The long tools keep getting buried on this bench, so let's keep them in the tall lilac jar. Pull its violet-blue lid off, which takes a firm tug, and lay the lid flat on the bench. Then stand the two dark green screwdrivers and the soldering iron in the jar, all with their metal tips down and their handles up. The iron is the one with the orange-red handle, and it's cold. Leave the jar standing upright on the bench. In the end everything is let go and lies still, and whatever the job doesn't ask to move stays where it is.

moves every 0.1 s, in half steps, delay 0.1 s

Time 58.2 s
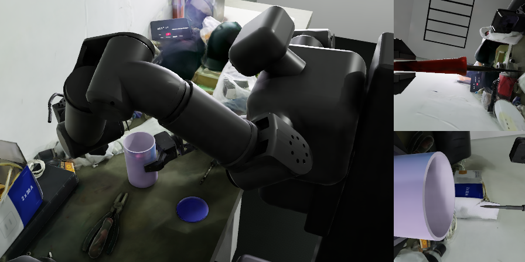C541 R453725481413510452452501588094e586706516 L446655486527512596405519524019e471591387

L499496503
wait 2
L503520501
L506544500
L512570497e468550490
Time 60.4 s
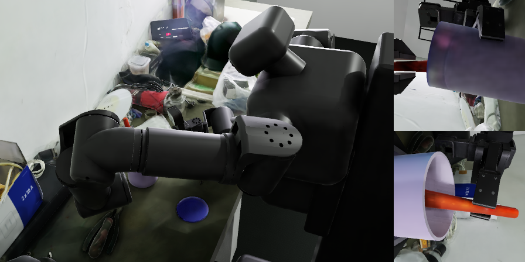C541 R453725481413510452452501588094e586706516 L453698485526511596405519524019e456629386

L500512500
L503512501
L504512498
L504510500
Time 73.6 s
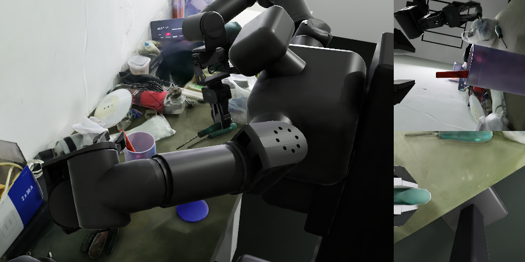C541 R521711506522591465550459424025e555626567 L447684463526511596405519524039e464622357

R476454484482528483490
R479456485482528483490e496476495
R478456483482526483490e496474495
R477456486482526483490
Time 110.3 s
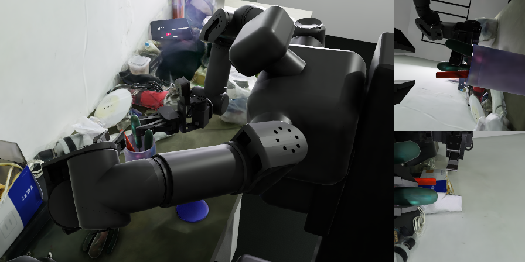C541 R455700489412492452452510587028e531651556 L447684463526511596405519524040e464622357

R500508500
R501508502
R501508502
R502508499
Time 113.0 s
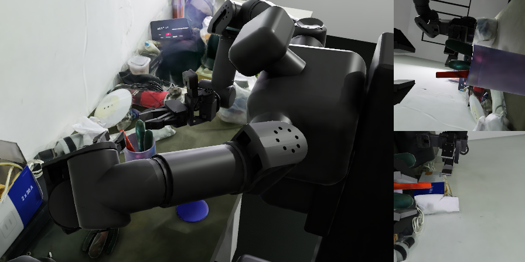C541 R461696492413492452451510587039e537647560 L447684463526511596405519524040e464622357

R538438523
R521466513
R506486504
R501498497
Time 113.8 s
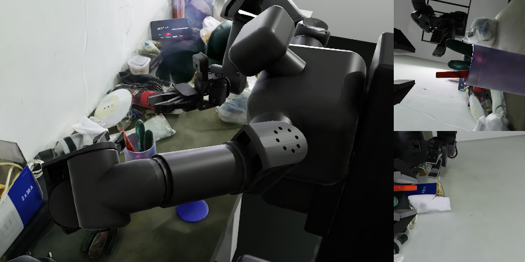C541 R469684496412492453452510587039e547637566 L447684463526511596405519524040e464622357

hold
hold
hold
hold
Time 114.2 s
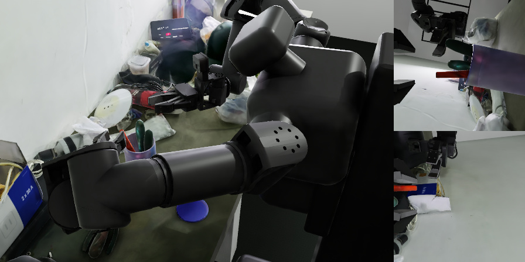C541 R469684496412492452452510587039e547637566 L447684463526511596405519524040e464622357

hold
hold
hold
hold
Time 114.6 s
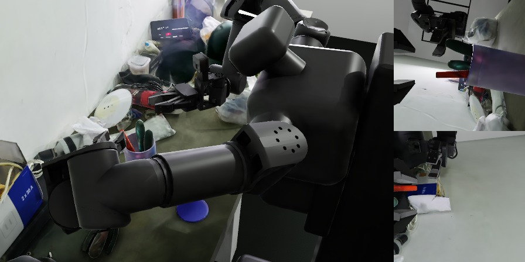C541 R469684496412492452452510587039e547637566 L447684463526511596405519524040e464622357

done
